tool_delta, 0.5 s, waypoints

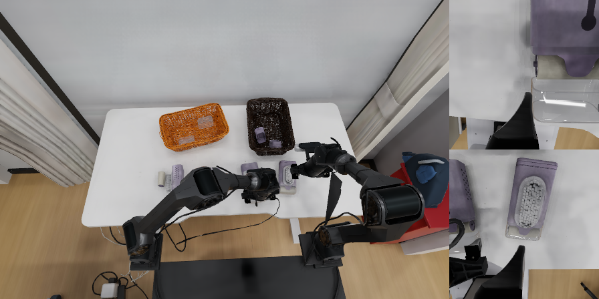R 314 861 386, 0 99 13, 100 -1 5, 83. L 143 982 337, -4 100 8, 99 3 14, 72. Camera 1014, 1 87 50, 100 -1 0

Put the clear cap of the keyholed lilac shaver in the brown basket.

R500500500500500500499 L520489443499500498459
